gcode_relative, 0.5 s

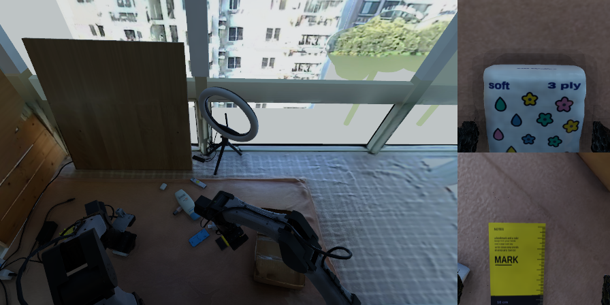R 273 17 52, 11 -26 -96, -83 -55 5, 93. L 251 434 24, 16 -4 -99, -23 -97 1, 77. Camera -89 73 902, 68 -4 -73, -3 -100 3

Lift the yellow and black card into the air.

T1 G91 G1 X7.3 Y-10.1 Z-29.2 A0.7 B0.4 C-0.1 S93.6
T2 G91 G1 X0.0 Y0.0 Z0.0 A0.0 B0.0 C0.0 S77.3
